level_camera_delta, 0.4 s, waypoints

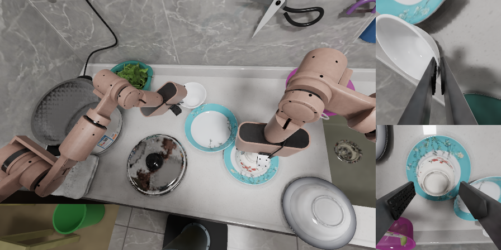R 138 580 153, 1 100 6, -98 0 18, 76. L -122 630 392, 22 86 47, -84 41 -36, 6. Camera 684, -13 91 41, 99 14 0

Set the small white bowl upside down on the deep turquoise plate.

R500500500500500500501 L499490499500500500494
